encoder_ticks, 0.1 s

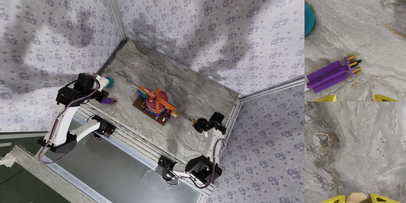R joints -8 108 80 -60 -15 96, 356 -306 61, 5 24 -97, -97 23 0, 15. L joints 5 62 78 -84 2 5, 206 321 251, 39 1 -92, 3 -100 0, 26. Camera 168 -44 942, 20 11 -97, 50 -87 0
1962,3282,2956,1367,1880,3135,15,2099,2755,2941,1096,2070,2100,26

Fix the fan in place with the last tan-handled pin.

1961,3279,2964,1364,1878,3134,0,2099,2755,2941,1096,2070,2100,25
